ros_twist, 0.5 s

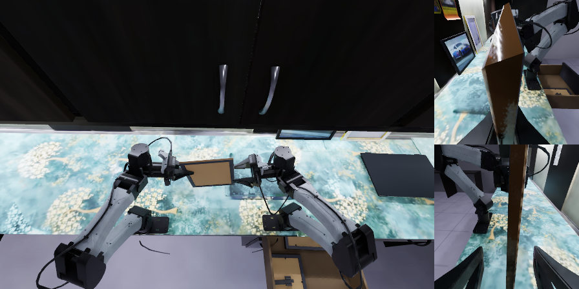R 140 -76 424, -4 99 -12, 100 4 2, 55. L 144 96 448, 0 -99 -12, -100 0 0, 11. Camera -158 13 1112, 53 -3 -85, -2 -100 2

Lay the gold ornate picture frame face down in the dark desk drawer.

right_twist: {linear: {x: -0.003, y: 0.028, z: -0.002}, angular: {x: 0.01, y: 0.02, z: 0.03}}
right_gripper: {position: 0.056}
left_twist: {linear: {x: 0.000, y: 0.000, z: 0.000}, angular: {x: 0.00, y: 0.00, z: 0.00}}
left_gripper: {position: 0.000}
